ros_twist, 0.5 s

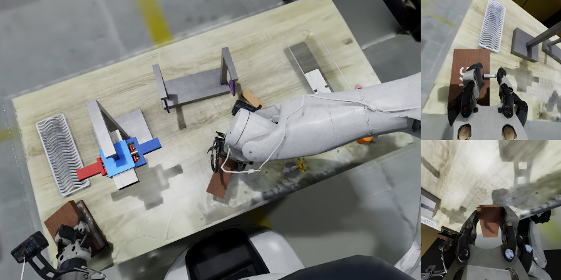R 362 -134 84, 11 11 -99, -70 -70 -16, 49. L 357 294 90, 83 -5 -56, 19 -92 35, 31. Camera 219 -15 908, 24 -11 -96, -40 -91 0

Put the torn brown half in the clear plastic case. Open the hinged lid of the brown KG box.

right_twist: {linear: {x: 0.041, y: -0.119, z: 0.014}, angular: {x: 0.08, y: -0.11, z: 0.17}}
right_gripper: {position: 0.005}
left_twist: {linear: {x: -0.006, y: 0.028, z: 0.026}, angular: {x: -0.35, y: -0.07, z: 0.00}}
left_gripper: {position: 0.000}
